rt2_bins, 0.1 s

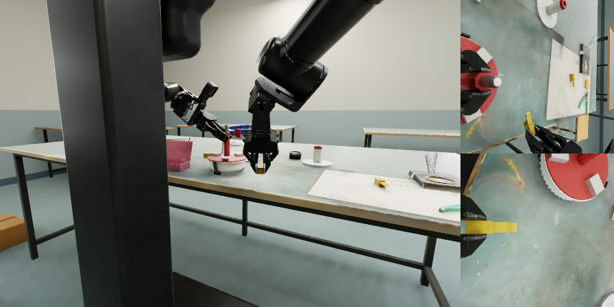R 124 -225 56, 47 17 -87, 35 -94 1, 16. L 246 -45 122, 8 -82 -57, -100 -9 0, 20. Camera -479 -451 212, 87 47 -18, 47 -88 0

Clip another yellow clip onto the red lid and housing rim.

0 127 139 129 128 128 131 255 128 128 128 128 128 128 255
